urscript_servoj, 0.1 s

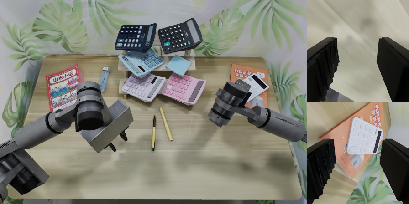R joints -29 81 47 -89 -4 118 4, 489 -226 104, 56 -48 -68, 52 -44 73, 49. L joints 29 81 -53 -98 -54 113 -124, 334 189 80, -8 -8 -99, 71 -70 0, 40. Camera 118 81 779, 46 -2 -89, -2 -100 1
servoj([-0.5133, 1.4120, 0.8207, -1.5515, -0.0676, 2.0549, 0.0685]) # right
rq_move(82) # right
servoj([0.5010, 1.4107, -0.9297, -1.7085, -0.9422, 1.9764, -2.1694]) # left
rq_move(112) # left

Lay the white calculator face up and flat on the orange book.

servoj([-0.5181, 1.5028, 0.7583, -1.6245, -0.1081, 2.1878, 0.1181]) # right
rq_move(79) # right
servoj([0.5047, 1.4133, -0.9298, -1.7138, -0.9406, 1.9715, -2.1700]) # left
rq_move(111) # left
